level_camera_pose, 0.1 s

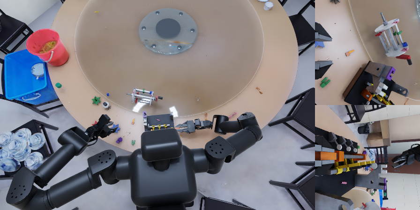R 123 1147 221, -96 24 -10, -10 0 100, 14. L -306 1039 218, 41 82 40, 70 0 -71, 37. Camera 1258, -2 94 33, 100 2 0
R531787305404524490490500600014 L423760304541582540570500429037

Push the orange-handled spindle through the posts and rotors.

R534787305404525490490500600000 L423760304541582540571500429038
